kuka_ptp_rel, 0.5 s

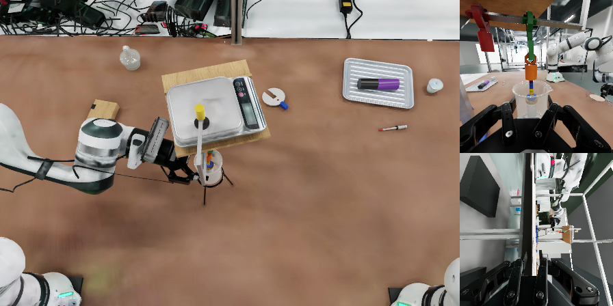R joints 140 66 10 -90 -62 70 74, -232 -119 3, 92 39 0, 0 0 100, 32. L joints 47 68 -78 -140 -55 159 143, 342 71 198, -23 -97 -13, -97 23 0, 68. Camera 3 0 1023, 42 2 -91, 3 -100 -1

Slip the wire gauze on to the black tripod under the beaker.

R: PTP_REL {A1 0.07, A2 -0.01, A3 -0.06, A4 -0.01, A5 0.07, A6 -0.01, A7 -0.06}
R: GRIP(28.1)
L: GRIP(27.2)
